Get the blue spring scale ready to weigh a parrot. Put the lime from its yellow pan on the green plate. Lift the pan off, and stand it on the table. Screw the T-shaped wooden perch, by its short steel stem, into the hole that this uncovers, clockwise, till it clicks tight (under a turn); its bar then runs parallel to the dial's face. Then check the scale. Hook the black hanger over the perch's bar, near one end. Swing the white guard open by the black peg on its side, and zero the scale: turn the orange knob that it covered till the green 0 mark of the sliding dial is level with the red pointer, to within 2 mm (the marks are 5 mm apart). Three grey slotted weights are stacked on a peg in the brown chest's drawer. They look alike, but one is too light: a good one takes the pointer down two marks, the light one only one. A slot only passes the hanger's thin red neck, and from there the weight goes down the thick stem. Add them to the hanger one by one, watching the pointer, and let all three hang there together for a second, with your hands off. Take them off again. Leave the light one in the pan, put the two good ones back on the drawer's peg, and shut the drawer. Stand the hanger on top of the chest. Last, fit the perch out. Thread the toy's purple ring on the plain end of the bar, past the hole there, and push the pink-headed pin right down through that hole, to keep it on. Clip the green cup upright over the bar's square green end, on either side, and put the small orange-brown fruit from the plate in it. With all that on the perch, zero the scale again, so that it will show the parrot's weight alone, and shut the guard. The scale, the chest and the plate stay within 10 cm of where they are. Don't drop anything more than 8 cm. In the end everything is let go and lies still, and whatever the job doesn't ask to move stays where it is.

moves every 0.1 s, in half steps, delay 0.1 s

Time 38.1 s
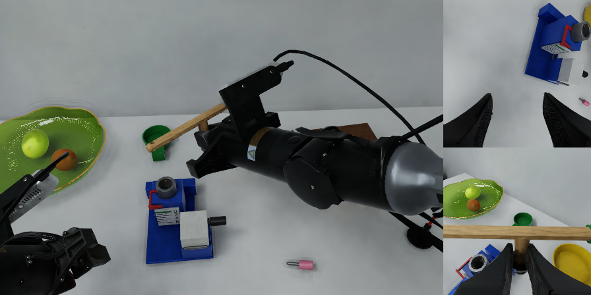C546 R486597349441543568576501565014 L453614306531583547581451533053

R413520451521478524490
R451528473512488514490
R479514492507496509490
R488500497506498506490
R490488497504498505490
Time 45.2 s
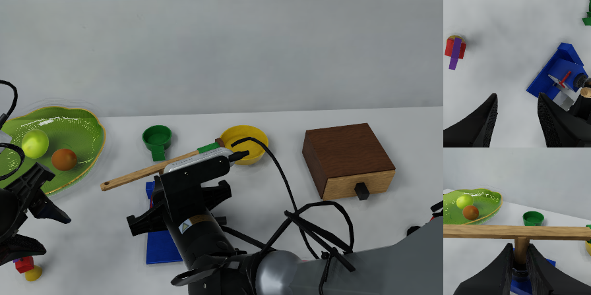C546 R473611341462528588592502539014 L441609316532591528561458567042

R500498500498548499490 L496496500
R500498500500534500490 L496496500
R501496498500518500490 L496496500
R500496500 L496496500
R499496502 L496496500
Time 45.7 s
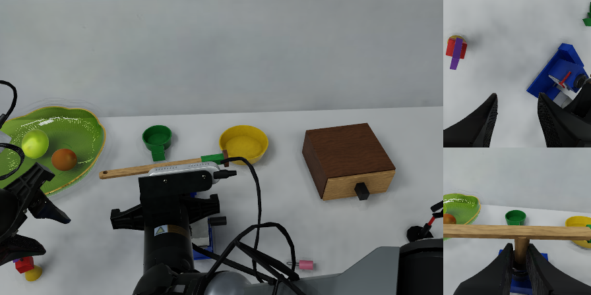C546 R474611341484528595599502516014 L440609316531591528561458567042

L496496500
L496498500
L496498500
L497498498
L497498498
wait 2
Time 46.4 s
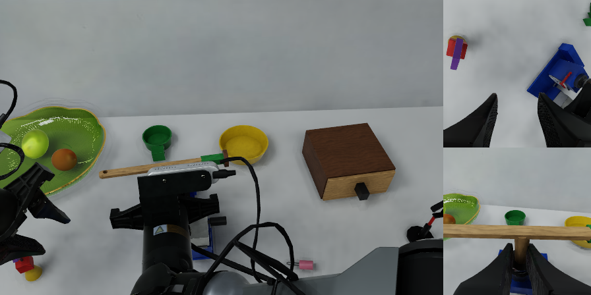C546 R474611342485529595599502515014 L440609316531591528561458567042

hold
hold
hold
hold
hold
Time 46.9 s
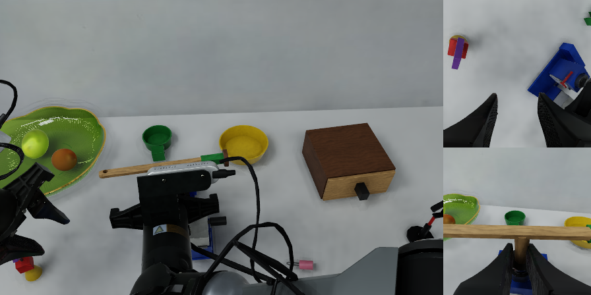C546 R474611342485528595599502515014 L440609316531591527561459567042

R498494499
R498490499
R500490500500500500519
R500490500500500500519
R500492500499500502515
R498490499
R498490499
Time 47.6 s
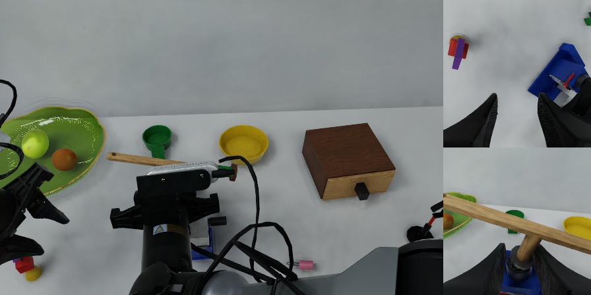C546 R474611342486529595599500515030 L440609316531591527561459567042

R496490500
R496490500
R501480470
R506472443
R522466427497486501500
